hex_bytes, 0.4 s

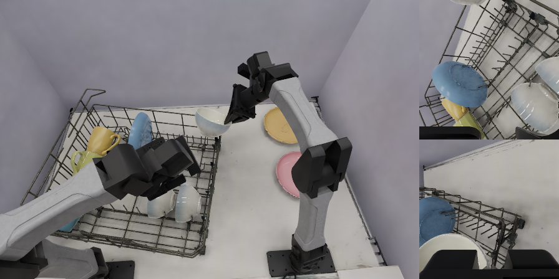R 57 623 502, -56 80 22, 82 57 6, 5. L -173 584 304, -6 77 64, 45 59 -67, 74. Camera 844, 0 82 57, 100 0 0

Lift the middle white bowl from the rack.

95EA5A6F866396892AFFF7838818407657AD5B1000
